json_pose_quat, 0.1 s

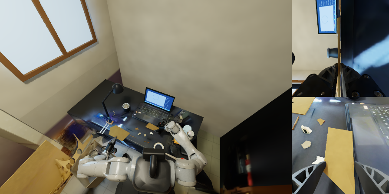R 439 -61 54, 27 62 -73, 92 -40 0, 56. L 342 367 2, 93 -36 0, 0 0 -100, 3. Camera -103 49 1240, 64 1 -77, 4 -100 2
{"right": {"position": [0.439, -0.061, 0.054], "rotation": [0.199, -0.779, -0.509, -0.306], "gripper": 0.056}, "left": {"position": [0.342, 0.367, 0.002], "rotation": [0.398, -0.400, 0.585, -0.582], "gripper": 0.003}}

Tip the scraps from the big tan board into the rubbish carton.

{"right": {"rotation": [0.200, -0.780, -0.509, -0.306], "gripper": 0.041}, "left": {"position": [0.336, 0.369, 0.005], "rotation": [0.398, -0.401, 0.584, -0.583], "gripper": 0.000}}
